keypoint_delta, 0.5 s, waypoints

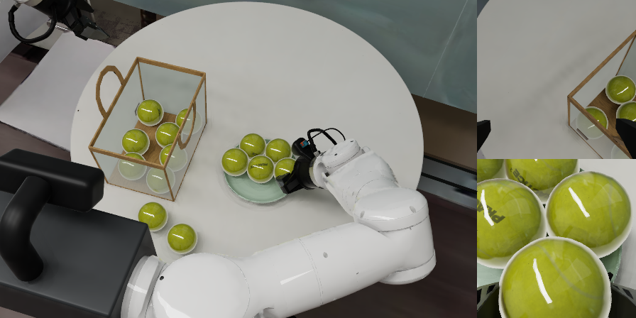R 125 1121 681, -39 80 45, 76 0 65, 64. L -307 858 900, 51 81 29, 48 0 -88, 87. Camera 1165, 1 84 54, 100 -1 0

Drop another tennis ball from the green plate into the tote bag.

R500453501532500526470500473 L500500500502500496498500504
